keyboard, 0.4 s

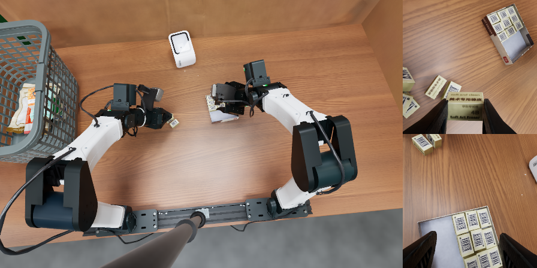R 58 726 367, -62 73 27, 9 -28 96, 57. L -135 727 310, 58 74 35, 81 -46 -36, 31. Camera 824, -1 95 32, 100 1 0

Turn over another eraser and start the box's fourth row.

R> a20 r11 s16 i5 q3 j15 L> d22 r1 w1 i1 q2 l16 x6
